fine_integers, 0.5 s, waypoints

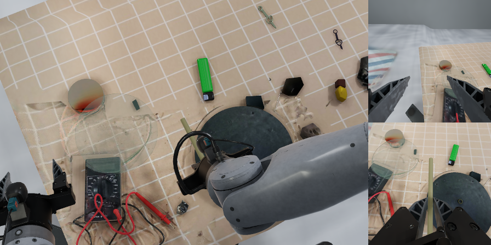R 262 -107 89, 42 0 -91, 2 -100 1, 10. L 358 184 173, 81 -13 -57, -15 -99 2, 78. Camera 104 11 1052, 25 -12 -96, -42 -91 0
26176,-10722,8851,30657,310,6796,962,35784,18368,17297,27033,-1849,14047,7840

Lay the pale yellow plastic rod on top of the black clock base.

28513,-18956,5915,30160,-3582,5734,0,35784,18368,17297,27033,-1849,14047,7840
